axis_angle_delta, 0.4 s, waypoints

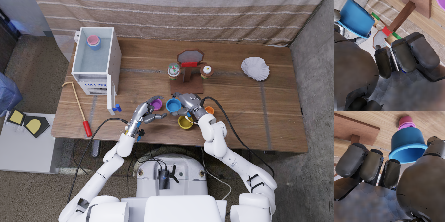R 482 5 215, 8 44 -89, -99 13 -2, 74, tips -59 -123 234, -61 -211 235, -22 -142 136, 2 -144 130, 17 -149 127. L 477 63 213, 21 -94 -26, 97 23 -3, 79, tips -82 125 215, -84 216 216, -40 149 120, -16 154 117, 1 158 112. Camera 50 49 1221, 38 0 -93, 2 -100 1

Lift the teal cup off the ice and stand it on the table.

right position: -3.4 4.8 -11.6; rotation: 0.08 0.06 -0.99 10.0; gripper: 5.5; thumb: 0.0 0.0 0.0; index: 0.0 0.0 0.0; middle: 0.0 0.0 0.0; little: 0.0 0.0 0.0
left position: -3.9 11.0 -7.8; rotation: 0.26 0.33 0.91 24.9; gripper: 7.6; thumb: 0.1 0.2 0.0; little: 0.0 0.0 0.0
